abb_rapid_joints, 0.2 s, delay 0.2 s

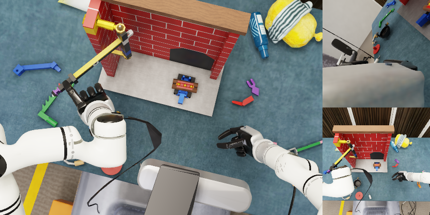R joints 68 -56 0 -94 -24 -11 48, 349 -153 130, -21 94 -26, 57 -9 -81, 29, tips -13 75 129, -11 126 134, -17 90 80, -35 89 75, -54 94 72. L joints -105 -47 -27 -99 -106 81 -113, 381 255 354, 40 92 -2, -1 -1 -100, 20, tips 20 74 128, 23 117 134, 24 86 78, 40 87 71, 58 93 65. Camera 195 -17 1360, 17 4 -98, 21 -98 0
T_ROB_R: MoveAbsJ [68.3,-55.6,0.0,-94.2,-24.0,-10.7,47.6], vmax, fine, tool0;
T_ROB_R: g_MoveTo 29.2;
T_ROB_R: Set_thumb [-12.9,74.5,128.6];
T_ROB_R: Set_index [-11.5,126.1,134.4];
T_ROB_R: Set_middle [-17.1,89.7,80.4];
T_ROB_R: Set_ring [-34.9,89.0,75.3];
T_ROB_R: Set_little [-54.0,94.4,72.1];
T_ROB_L: MoveAbsJ [-104.9,-47.1,-27.2,-98.5,-106.1,81.3,-113.4], vmax, fine, tool0;
T_ROB_L: g_MoveTo 19.7;
T_ROB_L: Set_thumb [20.4,73.8,128.2];
T_ROB_L: Set_index [23.4,117.3,133.9];
T_ROB_L: Set_middle [23.7,85.7,78.4];
T_ROB_L: Set_ring [40.5,87.0,70.8];
T_ROB_L: Set_little [58.1,93.5,64.6];

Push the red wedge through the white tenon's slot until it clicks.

T_ROB_R: MoveAbsJ [68.7,-56.7,-1.3,-93.1,-26.8,-6.2,44.9], vmax, fine, tool0;
T_ROB_R: g_MoveTo 35.4;
T_ROB_R: Set_thumb [-12.9,75.0,128.5];
T_ROB_R: Set_index [-11.4,125.6,134.3];
T_ROB_R: Set_middle [-17.2,89.7,80.5];
T_ROB_L: MoveAbsJ [-107.2,-48.7,-27.5,-98.2,-106.9,82.5,-115.7], vmax, fine, tool0;
T_ROB_L: g_MoveTo 35.2;
T_ROB_L: Set_thumb [20.6,70.1,129.2];
T_ROB_L: Set_index [23.5,120.9,135.2];
T_ROB_L: Set_ring [40.4,87.0,70.8];
